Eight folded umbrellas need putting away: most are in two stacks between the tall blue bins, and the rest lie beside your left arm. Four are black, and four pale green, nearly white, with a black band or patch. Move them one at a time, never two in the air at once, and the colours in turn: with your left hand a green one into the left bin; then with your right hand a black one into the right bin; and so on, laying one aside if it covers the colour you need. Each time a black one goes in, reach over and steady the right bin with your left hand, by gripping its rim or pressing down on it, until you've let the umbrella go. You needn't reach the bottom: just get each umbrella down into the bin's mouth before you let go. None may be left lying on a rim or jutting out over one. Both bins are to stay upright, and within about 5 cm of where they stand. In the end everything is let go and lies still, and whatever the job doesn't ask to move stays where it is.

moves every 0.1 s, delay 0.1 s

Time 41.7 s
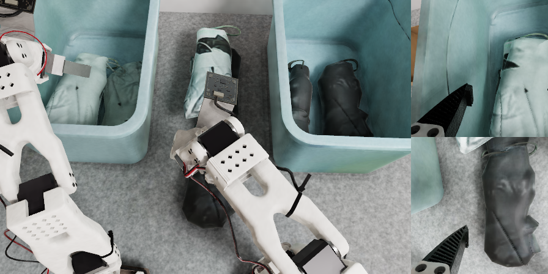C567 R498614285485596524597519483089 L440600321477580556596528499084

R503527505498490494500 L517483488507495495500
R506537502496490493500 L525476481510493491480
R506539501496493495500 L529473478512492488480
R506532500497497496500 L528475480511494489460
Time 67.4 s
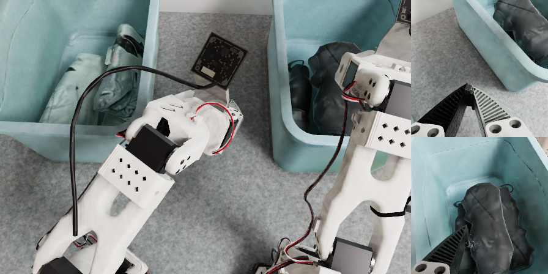C567 R549585304524568570594502466084 L509589297545567559582496442010

R502498494501504502500 L489471502514500497540
R501502498 L497471503513499493521
R501504498 L499473503512500493508
R501504498 L500473504512500493500
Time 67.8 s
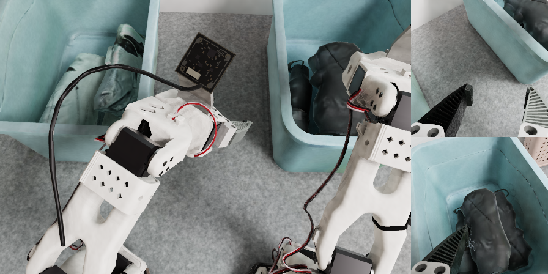C567 R550584303525566571593505463084 L506589297543568560581500442050

R501504499 L500473504512500493500
R501504499 L499472503512500493500
R501504499 L499480502509500495500
R500503499 L500488502506500497500
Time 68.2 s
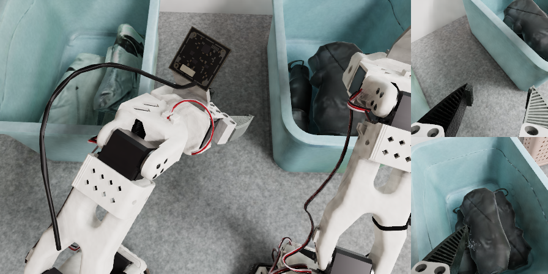C567 R550584303525566570593505463084 L506584297545562564582501442050

L500493501503500498500
L500495500
L500497500
hold
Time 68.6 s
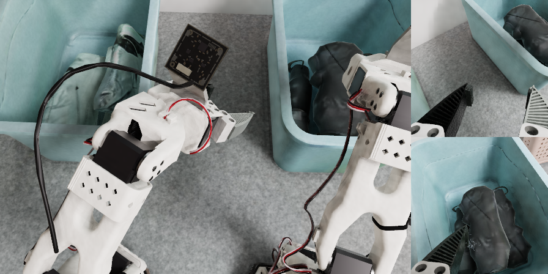C567 R550585303525567570593505463084 L506583297546560566582501442050

hold
hold
hold
hold
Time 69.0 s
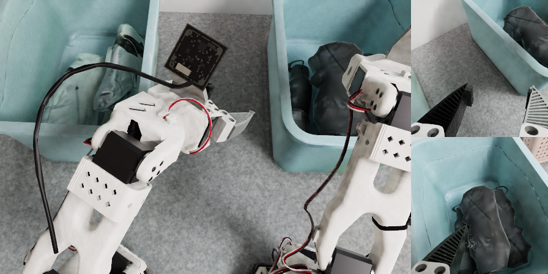C567 R550585303525567570593505463084 L506582297546560566582501442050

hold
hold
hold
hold
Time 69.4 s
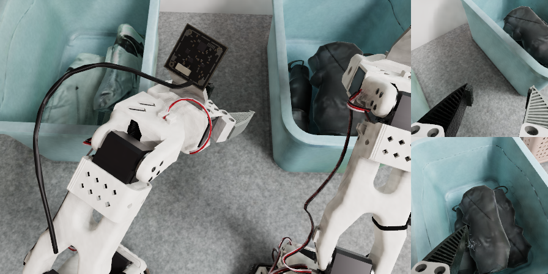C567 R550585303525567570593505463084 L506582297546560566582501442050

hold
hold
hold
hold
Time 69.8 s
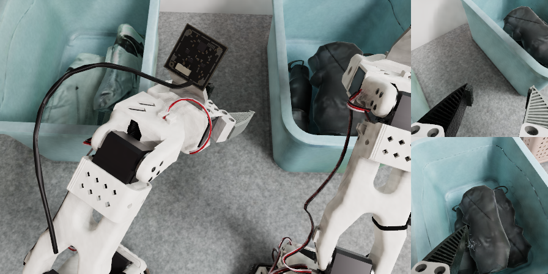C567 R550585303525567570593505463084 L506582297546560566582501442050

done
